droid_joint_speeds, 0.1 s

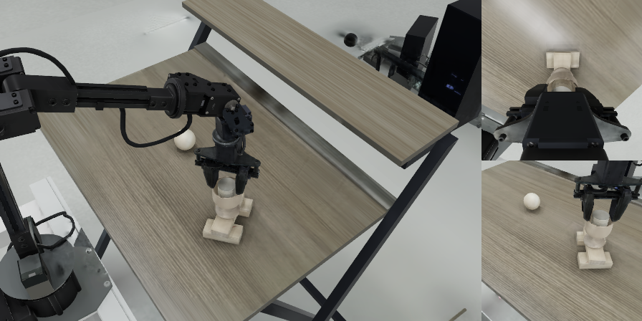R joints -9 3 18 -1 69 -47, 294 -43 99, -1 0 -100, 63 -77 0, 38. Camera 28 -466 657, 40 57 -72, 82 -57 0

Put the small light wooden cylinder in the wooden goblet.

[-0.03, -0.24, -0.31, 0.04, 0.47, -0.03, 0.29]
